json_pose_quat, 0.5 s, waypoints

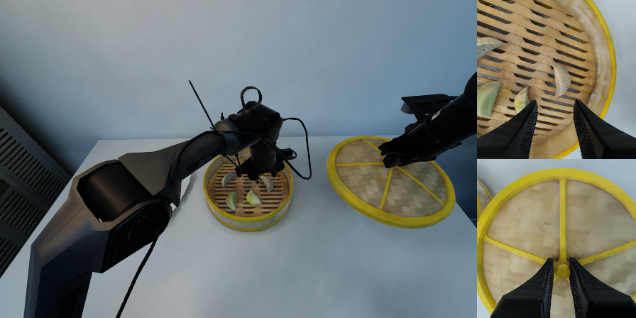R 333 -316 194, 31 4 -95, 10 -100 -1, 18. L 380 -39 99, 21 -10 -97, 27 -95 15, 41. Camera 17 15 549, 69 3 -73, -1 -100 -4
{"right": {"position": [0.333, -0.316, 0.194], "rotation": [0.012, -0.987, -0.047, -0.156], "gripper": 0.018}, "left": {"position": [0.380, -0.039, 0.099], "rotation": [0.063, 0.983, 0.144, 0.098], "gripper": 0.041}}

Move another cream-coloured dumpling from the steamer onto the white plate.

{"right": {"rotation": [0.011, -0.986, -0.046, -0.157], "gripper": 0.000}, "left": {"position": [0.384, -0.045, 0.101], "rotation": [0.061, 0.983, 0.137, 0.110]}}
